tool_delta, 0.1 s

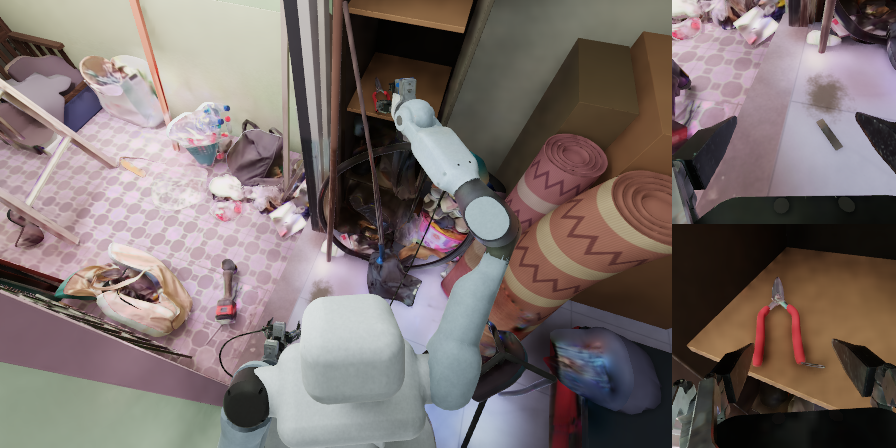R 179 770 957, -7 51 86, 100 -1 9, 75. L -209 1314 365, 8 58 81, 99 2 -11, 101. Camera 1535, -1 85 52, 100 1 0

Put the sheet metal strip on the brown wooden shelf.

R483497466502500500501
